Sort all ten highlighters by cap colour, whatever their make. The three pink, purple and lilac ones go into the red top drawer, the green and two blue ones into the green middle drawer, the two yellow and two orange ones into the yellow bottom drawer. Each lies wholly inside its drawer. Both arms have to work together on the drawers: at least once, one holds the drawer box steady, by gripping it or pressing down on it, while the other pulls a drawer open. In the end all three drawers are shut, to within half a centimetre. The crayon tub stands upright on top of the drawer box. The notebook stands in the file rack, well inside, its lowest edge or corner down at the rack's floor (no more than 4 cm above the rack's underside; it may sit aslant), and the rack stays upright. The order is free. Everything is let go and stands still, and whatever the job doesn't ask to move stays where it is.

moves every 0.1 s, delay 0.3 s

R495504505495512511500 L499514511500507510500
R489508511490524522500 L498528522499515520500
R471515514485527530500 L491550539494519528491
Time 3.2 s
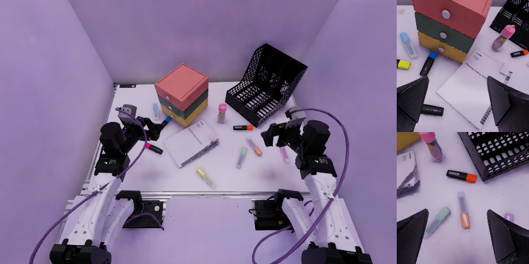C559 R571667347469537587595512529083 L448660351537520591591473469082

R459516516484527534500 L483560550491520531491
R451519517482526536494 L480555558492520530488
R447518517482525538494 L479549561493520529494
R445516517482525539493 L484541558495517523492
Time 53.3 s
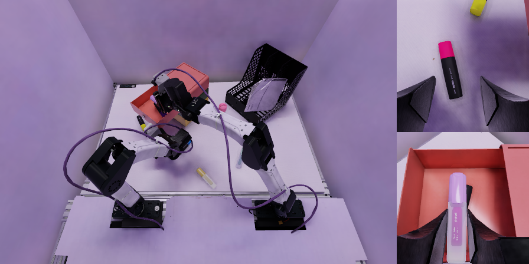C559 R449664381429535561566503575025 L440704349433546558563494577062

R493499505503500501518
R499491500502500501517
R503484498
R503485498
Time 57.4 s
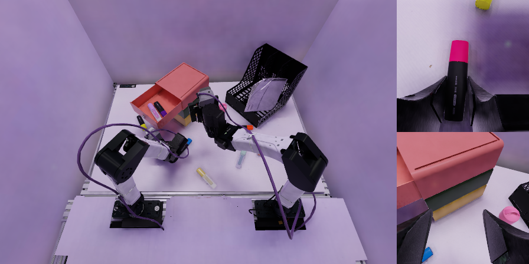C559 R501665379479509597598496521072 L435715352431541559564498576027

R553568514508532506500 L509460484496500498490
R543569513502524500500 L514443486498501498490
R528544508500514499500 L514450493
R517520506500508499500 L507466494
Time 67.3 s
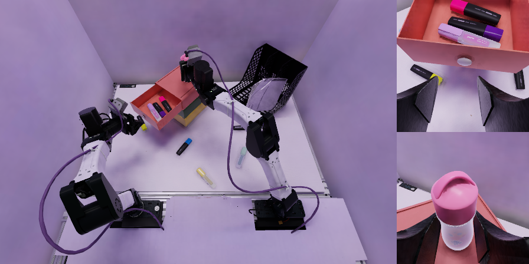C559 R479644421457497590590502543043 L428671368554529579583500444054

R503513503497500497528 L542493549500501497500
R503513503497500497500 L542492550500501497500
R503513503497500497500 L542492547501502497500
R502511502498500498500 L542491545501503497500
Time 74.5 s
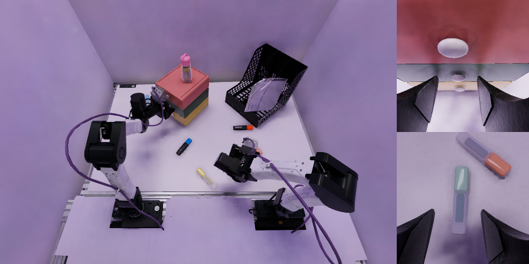C559 R547704334531553579593502463066 L458689399562528573576498436054

hold
hold
R497511506502501503500 L501500500500500500460
R493521513503501505500 L501500500500500500460
R496530515503502505500 L501500500500500500460
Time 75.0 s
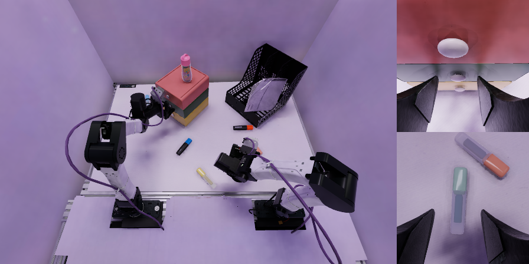C559 R547704334531553579593501463066 L458689399562528573576498436054

R496532516503502505500 L499500500500499500480
R495525513502501505500 L499500501500499500480
R495519511502500505500 L499500501500499500480
R494511507502499504500 L493496492
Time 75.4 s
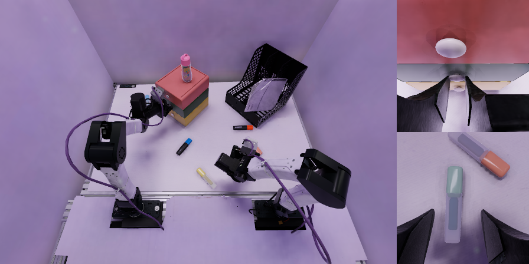C559 R550714336535552578592497460066 L458689399563527573576498435021

R497510501499499503500 L487491484
R497510498497499502460 L479496471
R497510496496499503460 L472502459
R497511496496499503460 L468506452
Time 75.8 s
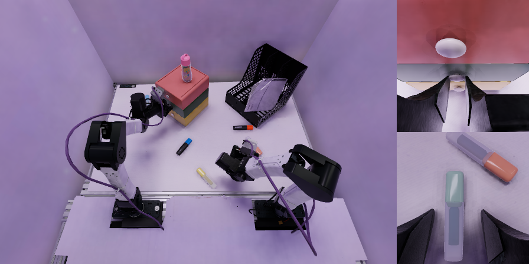C559 R550715339536549580591500459061 L457689398563527573576498435021

R496511495495498503473 L468509452
R496511495495498503476 L470512453
R496511495495498503476 L471514454
R494493490495498504476 L473514456
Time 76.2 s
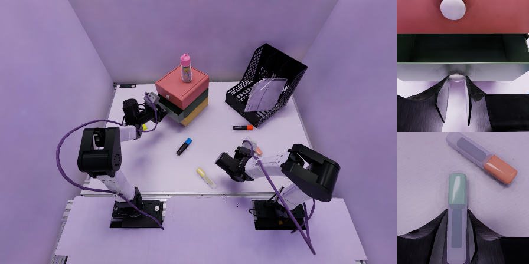C559 R550715339536548580591500459025 L449689388562526574577498436021

R491475486495498503490 L475513457497501502490
R488457483495499504490 L476513460497501502490
R485441484498499504490 L478512462496501502490
R487452489500500504490 L478506468497501502490
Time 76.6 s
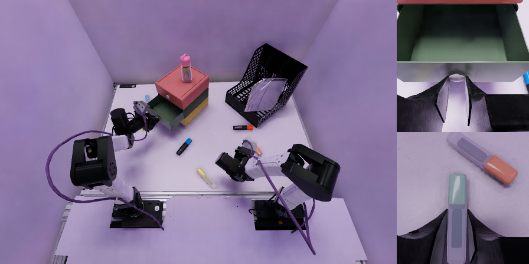C559 R551715338536550579591498459025 L441689377562524575577498436021

R497471490 L477500472497501502490
R503489492 L484500479497501502490
R500492495 L491500485
R495491498 L497500491
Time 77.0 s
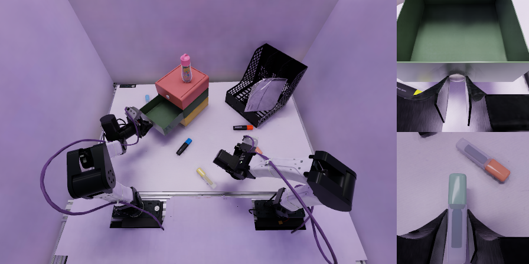C559 R547702335534552578592501460025 L434689370562525574577498436021

R492491500501500503490 L498500493
R491491501502499504490 L499500493
R492492502502499504490 L499500493
R496496501501500503490 L499500494
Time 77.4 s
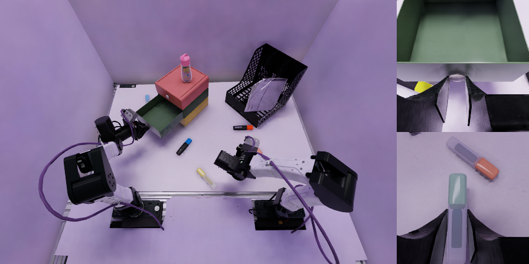C559 R549702334536552577591497459025 L432689368562526574577498436021

R498498501 L500500496
R498499501 L501500497
L501500498
hold
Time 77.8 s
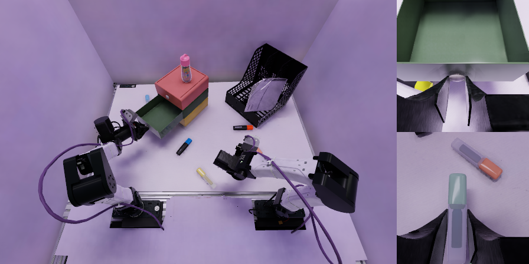C559 R547700334534553578591501459025 L431689367562527574577498436021

hold
hold
hold
hold
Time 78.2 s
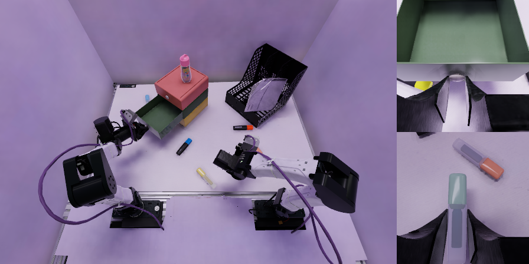C559 R547700334534553578591501459025 L431689366562527574577498436021

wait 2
R473491511500485501490
R444481522500471502490
R420468531501457502490
R405455536503448503490
R405452535503444500490
R409452533503442497490
R413456532503444497490
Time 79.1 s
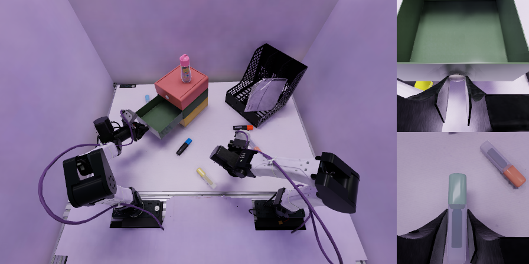C559 R531695339510556582599500487025 L431689366562527574577498436021

R415463529502445497490
R415464531503449499490
R414461533504452503490
R414463540505460505490
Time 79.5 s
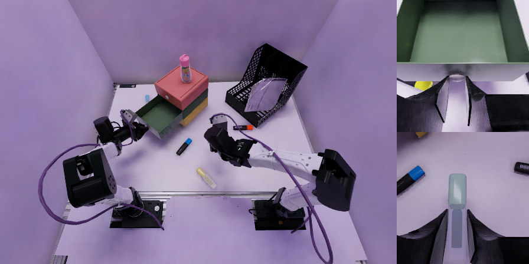C559 R507682348471557577594499535025 L431689366562527574577498436021

R418469544504467504490
R421485547503477502490
R425497549502485501490
R430512548501490500490
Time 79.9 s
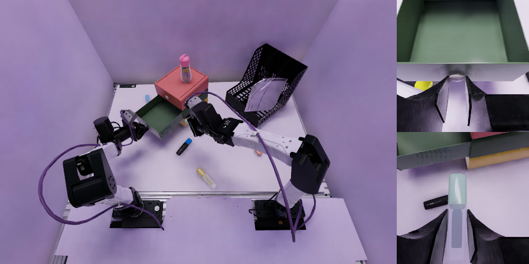C559 R478670363442554561573501569025 L431689366562527574577498436021

R434520547500493499490
R448531539501495500490
R461540530502496501490
R478545518501497500490
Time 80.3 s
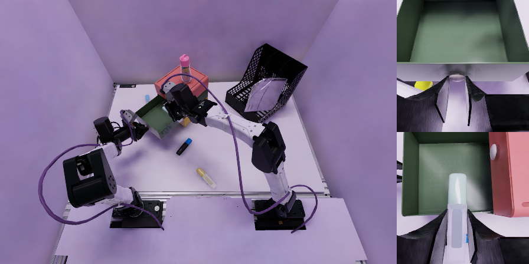C559 R454672379436552557567501574025 L431689366562527574577498436021

R481537515502497501490
R482525514503497503490
R482517515505497505490
R486507511505497505518
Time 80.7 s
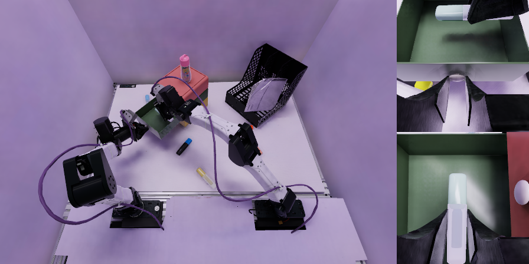C559 R448690384439558554567501575025 L431689366562527574577498436021

R488499509505497505518
R494489504504497504518
R498479501504497505500
R498479501504497505500
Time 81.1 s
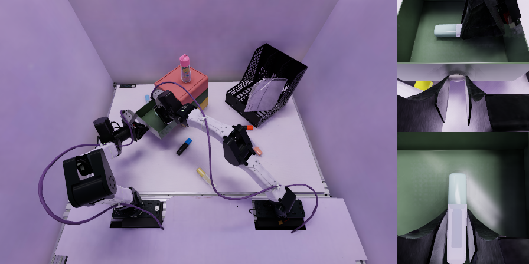C559 R447694385439557554567501575041 L431689366562527574577498436021

R498479501504497504500
R497479502504497505500
R497479503504497505500
R497479503504497505500
